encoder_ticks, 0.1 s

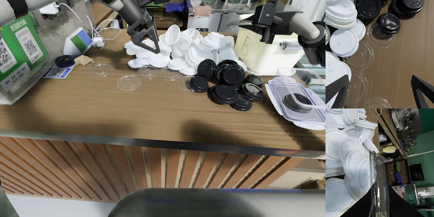R joints -13 40 14 -121 -8 -8 -56, 616 -191 196, 72 64 -25, 42 -12 90, 10. L joints -76 45 -52 -87 34 32 -74, 561 86 152, 1 -59 -81, -100 -7 3, 82. Torso joints 697. Base. Camera 64 62 373, 70 0 -72, 1 -100 1
1901,2506,2212,670,1953,1959,1412,10,1179,2562,1454,1055,2429,2412,1205,82,697,0,0,2048

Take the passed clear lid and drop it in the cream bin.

1886,2510,2221,671,1953,2033,1404,9,1179,2603,1438,1036,2429,2414,1218,83,697,0,0,2048
